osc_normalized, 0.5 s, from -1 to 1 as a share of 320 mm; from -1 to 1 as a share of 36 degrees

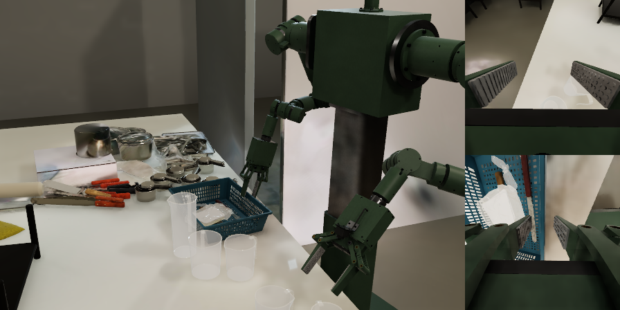R 270 -326 86, 31 -3 -95, -94 11 -31, 40. L 584 421 239, 74 2 -68, 1 -100 -1, 85. Base. Camera 1214 1091 862, -49 -80 -34, -85 52 0

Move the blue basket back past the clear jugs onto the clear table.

[0.010, -0.001, -0.033, 0.000, 0.000, 0.000, 0.01, 0.000, 0.000, 0.000, 0.000, 0.000, 0.000, -1.00, 0.000, 0.000, 0.000]
